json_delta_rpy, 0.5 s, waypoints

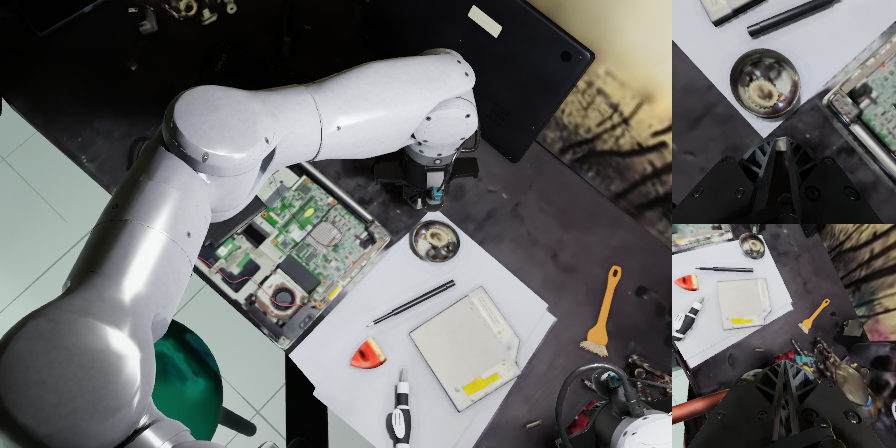R 366 -157 172, 29 20 -94, 88 -44 18, 0. L 473 190 13, -12 -13 -98, -73 68 0, 11. Camera 92 7 1102, 24 22 -95, 68 -74 0

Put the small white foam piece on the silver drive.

{"right": {"position": {"x": -0.1, "y": 0.2, "z": 0.0}, "grip": 0.87}, "left": {"position": {"x": -10.8, "y": -17.9, "z": 45.7}, "grip": 0.07}}
